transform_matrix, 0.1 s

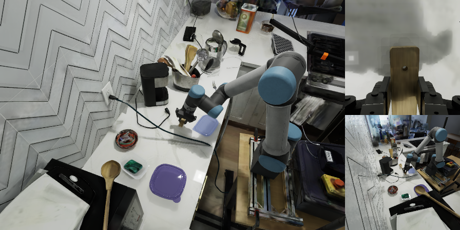R 544 3 51, 23 -1 -97, 97 3 23, 24. Camera 314 770 1093, 23 -59 -78, -93 -37 1
matrix: -0.028 0.974 0.227 0.544 0.999 0.031 -0.008 0.003 -0.015 0.226 -0.974 0.051; gripper: 0.024

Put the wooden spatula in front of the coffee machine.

matrix: -0.030 0.974 0.226 0.544 0.999 0.033 -0.008 0.004 -0.015 0.226 -0.974 0.049; gripper: 0.000
